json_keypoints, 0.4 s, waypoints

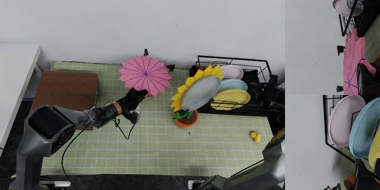R 397 -532 261, 73 18 -66, -67 2 -74, 18. L 382 -70 205, 59 -79 -14, -12 8 -99, 6. Camera 5 -2 893, 47 -7 -88, -1 -100 8
{"right": {"points": [309.7, -553.8, 340.1, 410.1, -532.5, 275.1, 384.9, -531.8, 247.3]}, "left": {"points": [311.5, 25.7, 222.0, 380.8, -68.6, 192.4, 384.0, -70.7, 218.0]}}

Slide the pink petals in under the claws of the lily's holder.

{"right": {"points": [309.6, -553.7, 340.1, 410.3, -532.3, 275.5, 384.8, -531.7, 247.3]}, "left": {"points": [318.8, 20.6, 219.8, 388.2, -74.1, 192.7, 390.7, -75.8, 212.4]}}
